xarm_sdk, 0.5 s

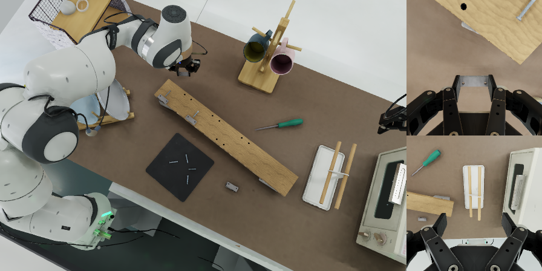R 565 -369 381, -5 -5 -100, 0 -100 5, 88. L 657 296 56, 1 0 -100, -36 93 0, 45. Camera 228 16 979, 23 10 -97, 41 -91 0
right.set_servo_cartesian([565.2, -369.4, 381.0, 177.4, 3.0, -0.2])
right.set_gripper_position(850)
left.set_servo_cartesian([656.5, 296.2, 56.1, -179.9, 0.7, -158.9])
left.set_gripper_position(438)

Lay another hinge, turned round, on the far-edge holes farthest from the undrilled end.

left.set_servo_cartesian([650.1, 291.1, 78.5, -180.0, 0.1, -136.0])
left.set_gripper_position(44)
